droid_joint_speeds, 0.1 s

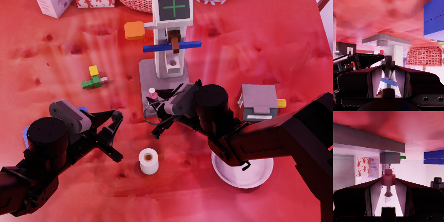R joints 34 121 52 51 -17 -5, 396 37 66, 57 77 -28, -80 60 0, 24. L joints -25 87 19 47 13 4, 327 119 87, 74 -57 -34, 61 79 0, 24. Camera 0 0 711, 48 1 -88, 2 -100 0

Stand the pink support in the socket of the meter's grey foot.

[-0.03, 0.01, 0.01, 0.01, -0.10, -0.06, 1.00, 0.00, 0.00, 0.00, 0.00, 0.00, 0.00, 1.00]
